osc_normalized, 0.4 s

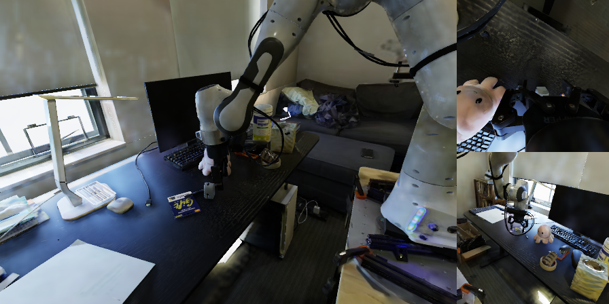R 550 85 65, -10 -3 -99, -39 92 1, 88. Camera 163 628 507, 50 -75 -43, -85 -53 -5

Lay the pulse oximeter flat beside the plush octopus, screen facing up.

[0.096, 0.049, -0.086, -0.136, 0.310, -0.002, -0.99]
